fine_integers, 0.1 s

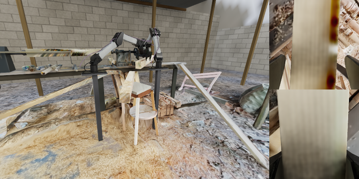R 462 -464 47, 47 -46 -75, -69 -72 1, 62. L 244 -264 76, 60 -50 -62, -63 -77 1, 86. Camera -1135 464 214, 86 -39 -31, -41 -91 1
46227,-46384,4746,25158,-10026,9410,6153,24422,-26431,7590,24364,-8645,11688,8618

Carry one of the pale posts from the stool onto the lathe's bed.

46492,-45763,4085,25589,-9701,9346,4214,23101,-25139,5231,24783,-9351,10686,8700
